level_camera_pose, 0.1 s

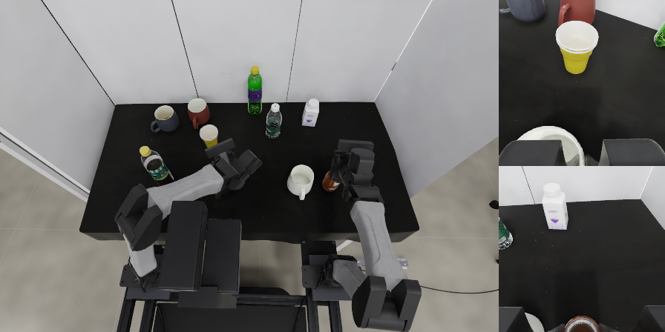R 289 798 417, 7 58 81, 100 1 -9, 35. L -90 852 442, -27 64 72, 91 -8 41, 6. Camera 934, -2 88 48, 100 2 0
R572699354507558581600501491035 L477713361473564572591492541006

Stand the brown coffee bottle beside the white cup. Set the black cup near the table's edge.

R572699354507558581600501491054 L478713361473564572591491541040
